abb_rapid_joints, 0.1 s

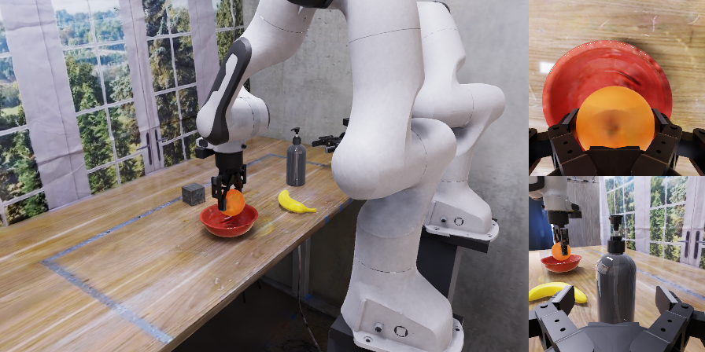R joints -40 37 -8 -124 76 83 153, 459 -386 127, 50 86 -4, 87 -50 0, 85. L joints -18 14 1 -136 1 150 -68, 483 107 89, 0 1 -100, 10 -100 -2, 72. Camera -187 913 569, 53 -77 -36, -82 -57 0
T_ROB_R: MoveAbsJ [-39.5,37.0,-8.2,-124.1,75.5,82.6,152.5], vmax, fine, tool0;
T_ROB_R: g_MoveTo 84.9;
T_ROB_L: MoveAbsJ [-17.6,14.4,1.0,-136.4,1.2,150.1,-68.2], vmax, fine, tool0;
T_ROB_L: g_MoveTo 71.5;

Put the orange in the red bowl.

T_ROB_R: g_MoveTo 84.8;
T_ROB_L: MoveAbsJ [-16.1,17.4,0.3,-138.4,-0.5,155.6,-64.9], vmax, fine, tool0;
T_ROB_L: g_MoveTo 31.9;
